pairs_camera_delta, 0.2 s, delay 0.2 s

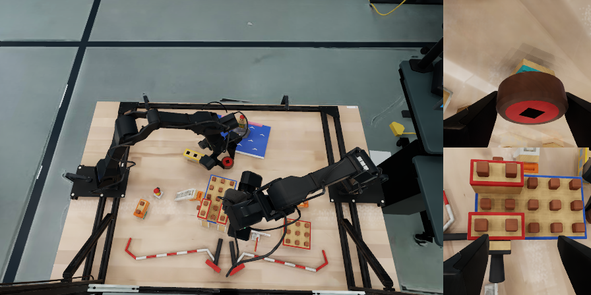R 36 174 810, -47 16 87, 26 -92 31, 54. L 23 59 1067, 36 68 64, 70 -65 30, 51. Camera 1034, 0 -42 -91

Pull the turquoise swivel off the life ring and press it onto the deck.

R: position x=+8 y=-21 z=-8 rotation rx=+3.8 ry=+0.2 rz=+0.1 grip=-1 | L: position x=-2 y=-5 z=-5 rotation rx=+0.0 ry=+0.3 rz=+0.1 grip=-40
